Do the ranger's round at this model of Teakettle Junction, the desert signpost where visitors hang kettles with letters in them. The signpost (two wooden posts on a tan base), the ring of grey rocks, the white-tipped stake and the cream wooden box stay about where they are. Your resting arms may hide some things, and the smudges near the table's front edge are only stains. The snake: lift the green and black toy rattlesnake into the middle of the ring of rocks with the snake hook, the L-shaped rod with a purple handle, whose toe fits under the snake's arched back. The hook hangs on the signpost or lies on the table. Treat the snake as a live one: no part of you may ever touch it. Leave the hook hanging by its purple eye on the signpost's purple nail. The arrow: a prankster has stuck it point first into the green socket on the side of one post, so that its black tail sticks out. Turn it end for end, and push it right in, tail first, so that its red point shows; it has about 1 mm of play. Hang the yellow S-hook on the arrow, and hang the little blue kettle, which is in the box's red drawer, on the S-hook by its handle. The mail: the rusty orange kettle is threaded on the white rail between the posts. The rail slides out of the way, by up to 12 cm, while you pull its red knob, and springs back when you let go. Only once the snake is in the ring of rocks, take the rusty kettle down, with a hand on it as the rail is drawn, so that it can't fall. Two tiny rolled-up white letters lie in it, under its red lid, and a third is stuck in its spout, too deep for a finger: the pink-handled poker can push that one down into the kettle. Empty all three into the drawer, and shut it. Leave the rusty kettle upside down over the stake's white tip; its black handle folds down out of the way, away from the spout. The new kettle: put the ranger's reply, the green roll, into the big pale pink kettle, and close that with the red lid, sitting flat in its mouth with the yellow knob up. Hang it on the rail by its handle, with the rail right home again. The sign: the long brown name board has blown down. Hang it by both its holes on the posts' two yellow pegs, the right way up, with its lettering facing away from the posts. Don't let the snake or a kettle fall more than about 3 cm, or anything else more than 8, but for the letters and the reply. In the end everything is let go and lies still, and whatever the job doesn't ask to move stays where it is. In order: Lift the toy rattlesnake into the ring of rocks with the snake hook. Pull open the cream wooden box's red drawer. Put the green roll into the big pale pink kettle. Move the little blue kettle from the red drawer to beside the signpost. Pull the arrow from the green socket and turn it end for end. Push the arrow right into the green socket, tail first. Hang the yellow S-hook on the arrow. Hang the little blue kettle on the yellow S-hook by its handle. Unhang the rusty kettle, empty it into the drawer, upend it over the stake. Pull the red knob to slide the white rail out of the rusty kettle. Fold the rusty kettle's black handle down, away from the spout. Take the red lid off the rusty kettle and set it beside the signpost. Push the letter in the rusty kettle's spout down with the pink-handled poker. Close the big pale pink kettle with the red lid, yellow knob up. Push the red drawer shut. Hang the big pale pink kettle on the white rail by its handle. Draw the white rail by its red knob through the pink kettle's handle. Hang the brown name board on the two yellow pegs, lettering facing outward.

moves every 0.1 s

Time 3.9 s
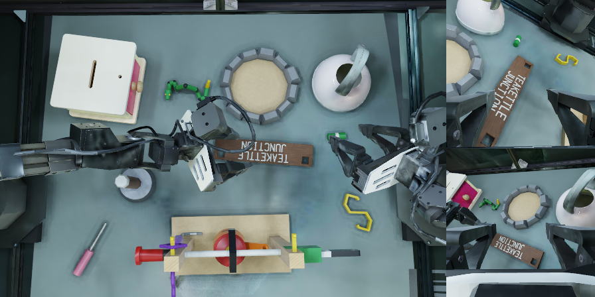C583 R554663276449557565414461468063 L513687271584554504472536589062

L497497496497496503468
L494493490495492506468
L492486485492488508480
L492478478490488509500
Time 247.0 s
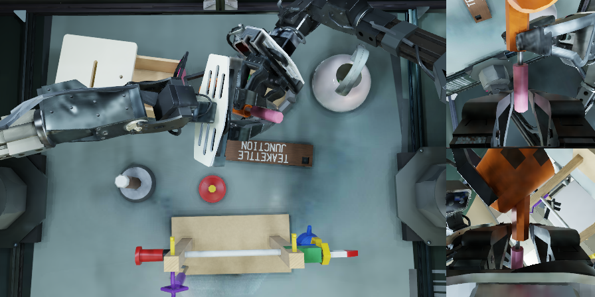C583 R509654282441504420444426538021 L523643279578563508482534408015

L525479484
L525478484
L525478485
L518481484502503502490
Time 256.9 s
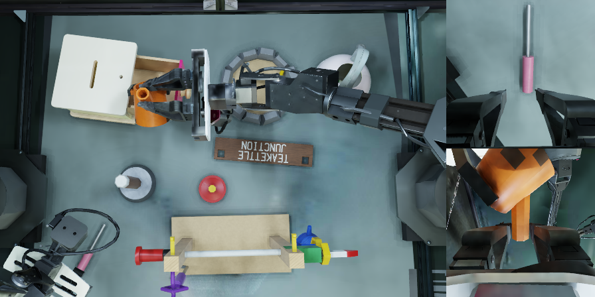C583 R467656292400509502503515599021 L423699215500600499413500549034

R497494513480504499490 L502500498
R499494516480501501490 L502499498
R500496519480500501490 L502499498
R501499521480500501490 L502499498
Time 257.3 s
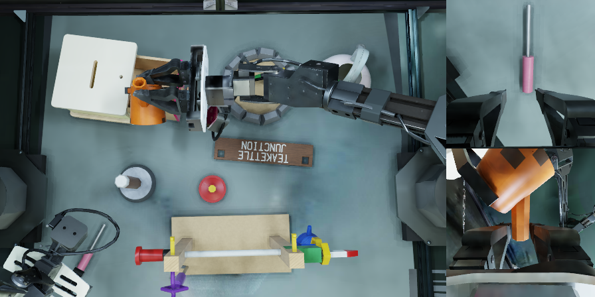C583 R466653295400508502505537593021 L423699215500600499413500549034

R501503520480500500490 L502499498
R500504518480500500490 L502499498
R500505518479500500490 L502500498
R500505519479500500490 L502500498
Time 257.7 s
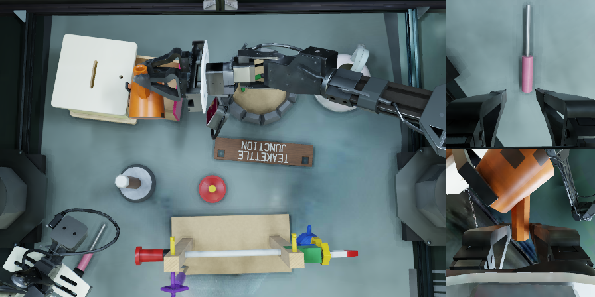C583 R466654301400507500504562578021 L423699215500600499413500548034

R500508519479499500490 L502500498
R500510520479500500490
R501509520479500500490
R500510519479500499490
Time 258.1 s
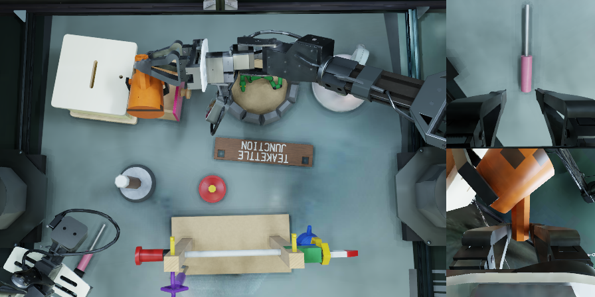C583 R466656306400506498504580559021 L424699215500600499412501548034

R501509520478500500490
R501511518478500500490
R501513516478500500490
R500514514478500500490
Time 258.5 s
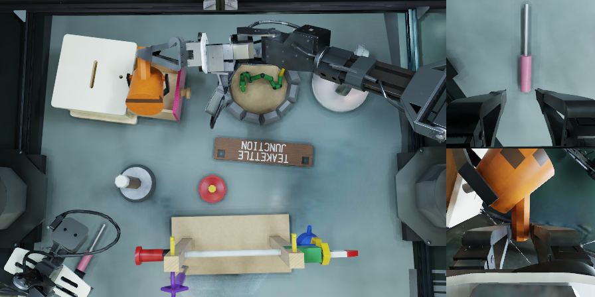C583 R466658311400505497504592539021 L424699215500600499412500548034

R501514515478500500490
R501515514478500500490
R501515515478500500490
R501514515478500500490
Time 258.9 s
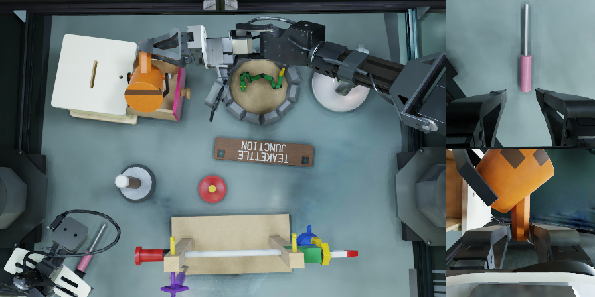C583 R466663314400504496503599514021 L424699215500600500412500548034

R501513515477500500490
R502513516478500500490
R502513515479500500490
R502509511485500500490
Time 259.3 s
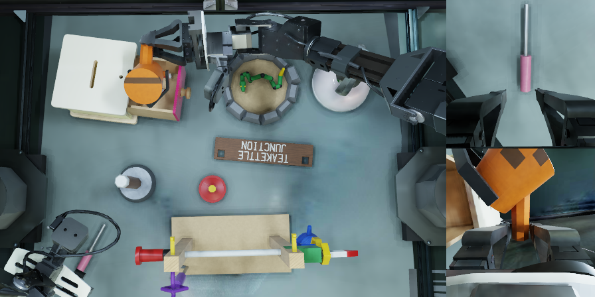C583 R466667318400502495502599486021 L424699214500600500412500548034

R502508510487501500490
R501508509487500501490
R501508509487500501490
R502507509489500500490
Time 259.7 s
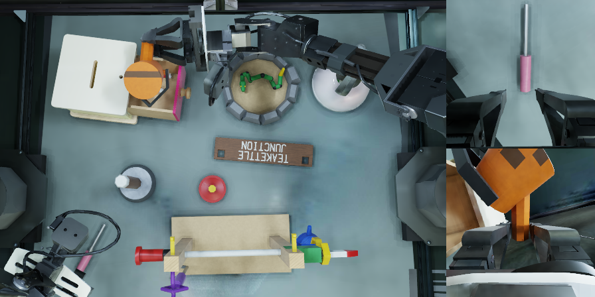C583 R466669320400500494502596473021 L424699214500600500412500548034

R503507511489501500490
R502507510488501500490
R502506509490501500490
R502505507493501500490
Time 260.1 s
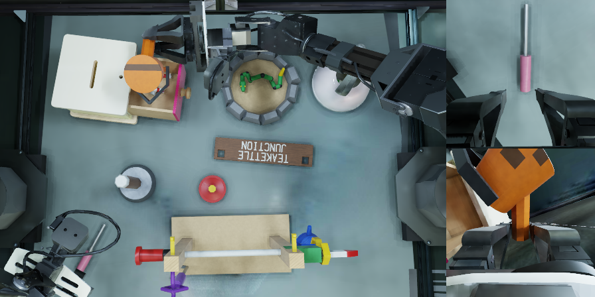C583 R466671322400500495502593464021 L424699214500600500412500548034

R502503505496500500490
R502502505
R501502504
R502503505
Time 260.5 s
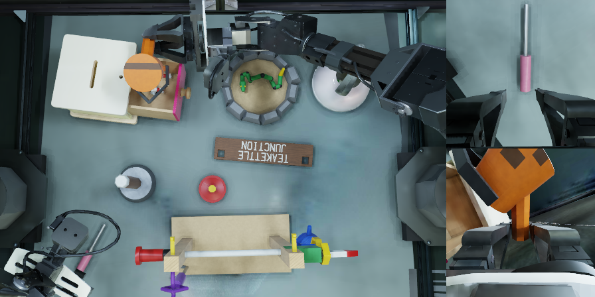C583 R466671322400500495501593463021 L424699214500600500412500548034

R502502505
R502503505
R502503504
R502504504
R502501504
R502502504
R502502504
R502502504
R499498490495500498490
R496495476492500496490
R497493477493500497490
R493492467493499498490
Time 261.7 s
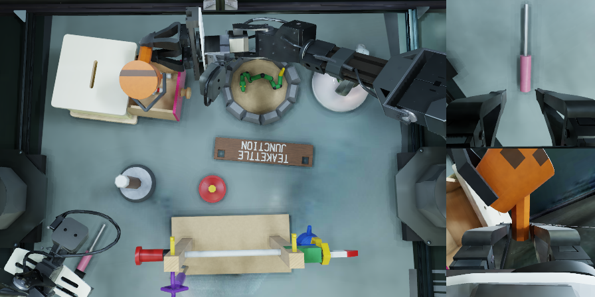C583 R465670317400502495504591458021 L424699214500600500412500548034

R493496463492500497490
R492496460490500497490
R494495469492500498490
R494497469492500498490
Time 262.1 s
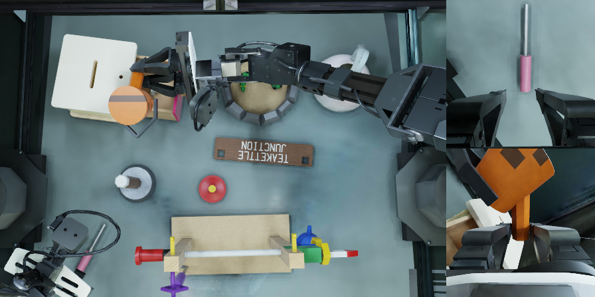C583 R461670304400505495506587452021 L424699214500600500412500548034

R495498468491500497490
R493498462490500497490
R495498469493499498490
R494499468492500497490
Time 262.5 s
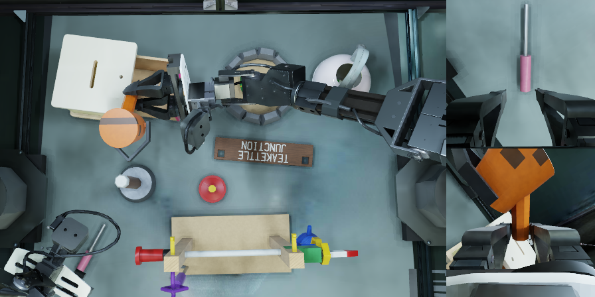C583 R458670294400507494509583445021 L424699214500600500412500548034

R494499467491500497490
R493499463490501497490
R495499469493499498490
R496498470493499498490
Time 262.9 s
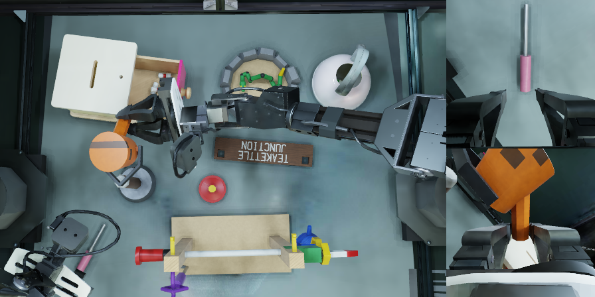C583 R455670283401509494511578439021 L424699214500600500412500548034

R497499476493500498490
R497498478492501498490
R497500477493500498490
R498499480494500498490
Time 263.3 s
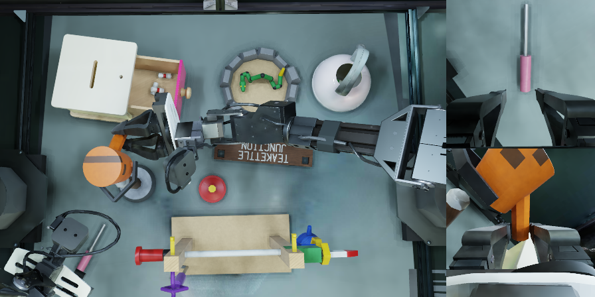C583 R453670276401511494512574434021 L424699214500600500412500548034

R499497485495500499490
R501501491496500499490
R501503494496500500490
R502506495497500499490
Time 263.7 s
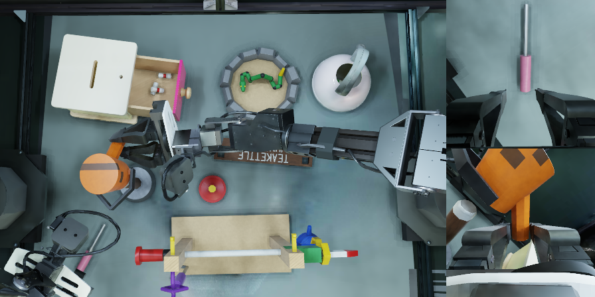C583 R452670273401511494512572432021 L424699214500600500412500548034

R502508495497500499490
R502512493497500498490
R502512494497500498490
R501511495
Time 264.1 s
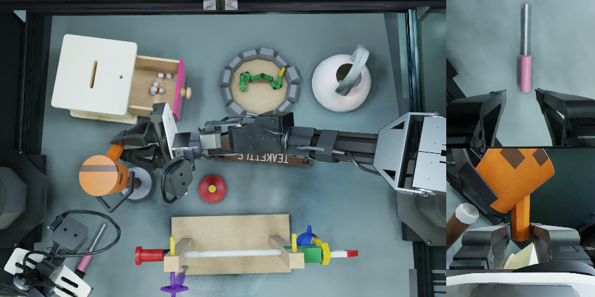C583 R452671272401511495511571431021 L424699214500600500412500548034

R502511497
R502510497
R502509498
R502509498
R502509498
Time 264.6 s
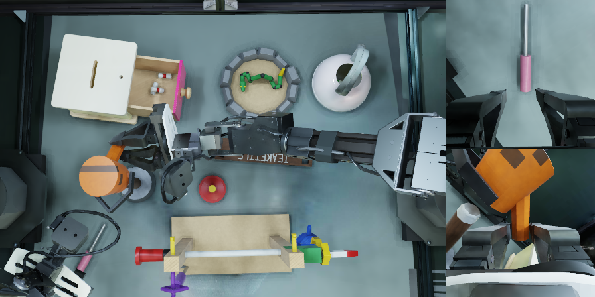C583 R452671272401511495511571430021 L424699214500600500412500548034

R502508498
R502508497
R502506498
R501503499
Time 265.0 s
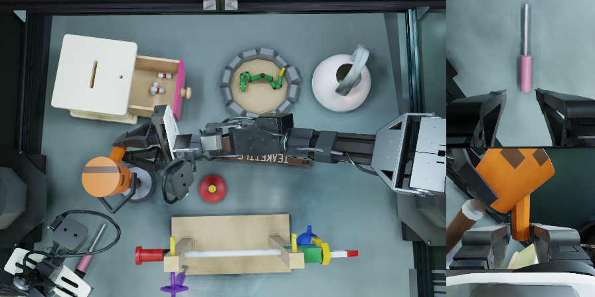C583 R452673271401512495513570430021 L424699214500600500412500548034

hold
hold
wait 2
R500508499
R501516498
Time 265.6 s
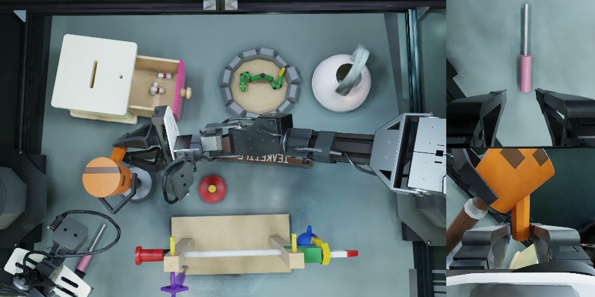C583 R452675271401512494513570429021 L424699214500600500412500548034

R501521498
R501522499500501501490
R501522500
R501521500
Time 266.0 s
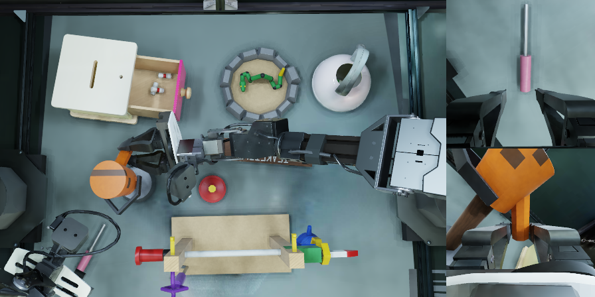C583 R453683271401512495512569429021 L424699214500600500412500548034

R501513500
R501512501
R501512501
R500513500
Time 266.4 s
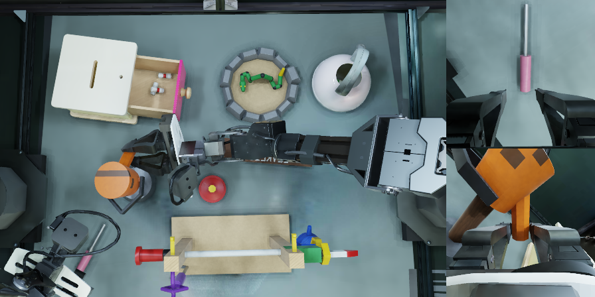C583 R453688270401512495512569429021 L424699214500600500412500548034

R500508501
R500506501
R500504501
R500506500
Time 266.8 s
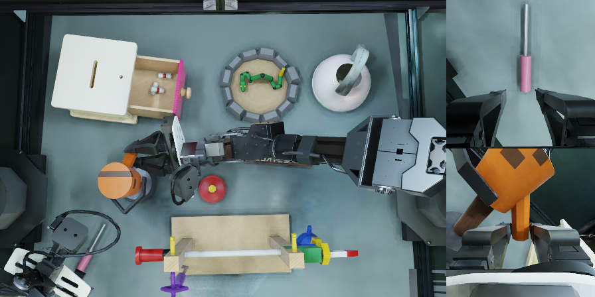C583 R453691270401512495512569429021 L424699214500600500412500548034

R499506501
R500506502
R499503501
hold
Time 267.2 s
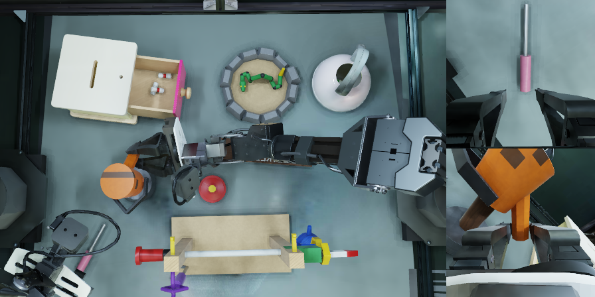C583 R454694270401512494513569429021 L424699214500600500412500548034

R499498502
R499498501
R499498502
R498497501
R499498502
R499497501
R499498501
R498497502
R498496501
R499497501
R498497502
R499498501
R498497501
R499498502
R498497502
R499498502
R499498501
R498497501
R499498502
R499497501
R498497501501500501517 L500500501500500500472
R499498502501500500517 L500500500500500500472
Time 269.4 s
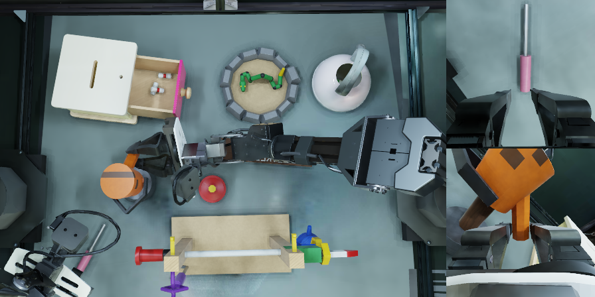C583 R454694270401512494512569429029 L424699214500600500412500548014

R499497502501500501515 L500500500500500500484
R498496501
R499497503
R499498502
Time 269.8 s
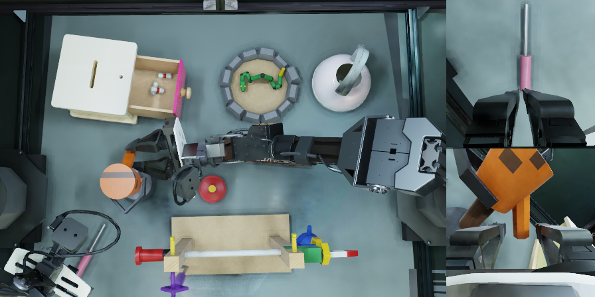C583 R454693270401512494512569429037 L424699214500600500412500548002

R498498502
R498497503
R499498502
R512496503
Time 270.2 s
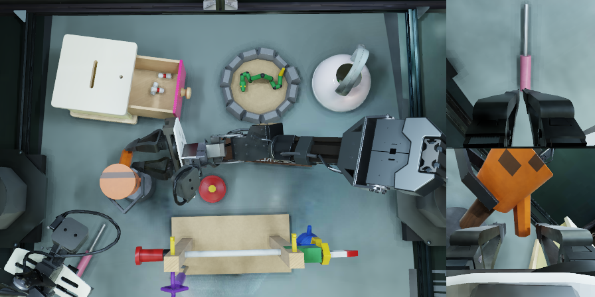C583 R454694270401512494512569429037 L424699214500600500412500548002

R525494504
R535487504503500500500
R538478506505500500500
R534478506505500500500
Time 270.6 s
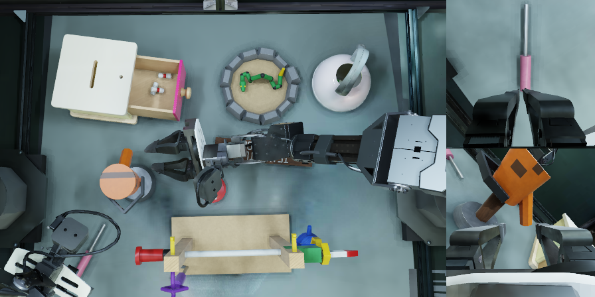C583 R465692269401514493515570430037 L424699214500600500412500548002

R534477504508499499500
R536478501511498497500
R538475499513498497500
R527483501510499498500
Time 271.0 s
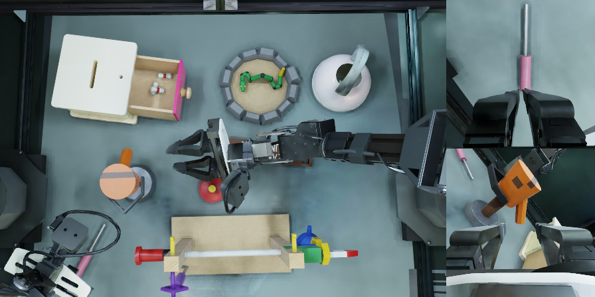C583 R477684267402517492518577439037 L424699214500600500412500548002

R527484500510498497500
R531483499511498496500
R535480499513497496500
R534481499511498496500
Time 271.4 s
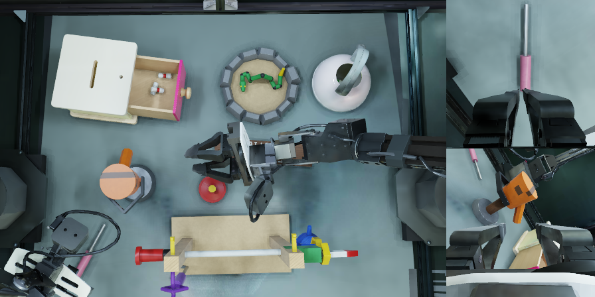C583 R487678265403522490524583450037 L424699214500600500412500548002

R533483498510498496500
R522491500529494500500
R511497502549489504500
R504503503559487505500 L505492506500495500500
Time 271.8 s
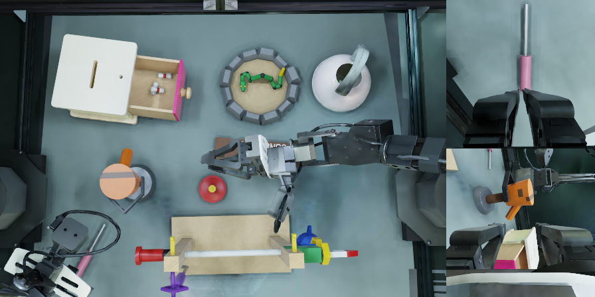C583 R493674264403524490525595482037 L424699214500600500412500548002

R502503503561486506500 L511484513500490500500
R502503504558487506500 L517475519500484500500
R502504503556487505500 L521470521500481499500
R502505504539491503500 L517475515500485499500
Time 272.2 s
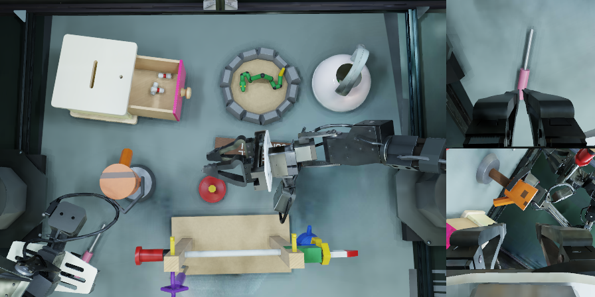C583 R493673264403523490513578562037 L428692221498600501405498532002

R502507504538492503500 L517475516500486498500
R502508505546490504500 L519472519500484498500
R502507505538492503500 L517476517500486498500
R502507505539492503500 L518476519500485498500
